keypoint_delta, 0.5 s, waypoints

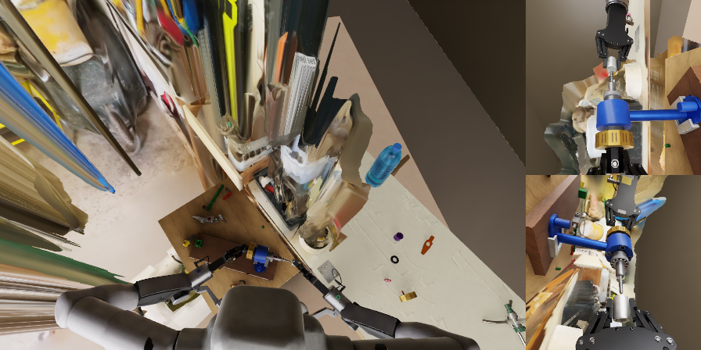R 129 1106 231, -74 -13 67, -5 -97 -24, 24. L -60 1103 284, 84 1 54, -1 100 0, 24. Camera 1202, 1 88 47, 100 -1 0

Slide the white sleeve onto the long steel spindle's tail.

R486500501504475498506522509 L500500500500476500500524500
